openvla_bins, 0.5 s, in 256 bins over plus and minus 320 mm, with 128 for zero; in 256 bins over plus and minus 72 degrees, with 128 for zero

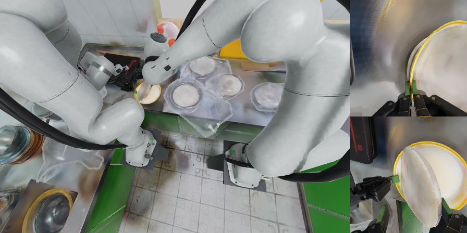R -204 -218 759, -40 31 86, 91 22 34, 88. L -303 -187 859, 51 36 78, 85 -12 -50, 6. Camera 924, -9 -38 -92

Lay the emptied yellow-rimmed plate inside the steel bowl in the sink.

130 118 115 130 122 135 255 125 114 110 129 118 137 0
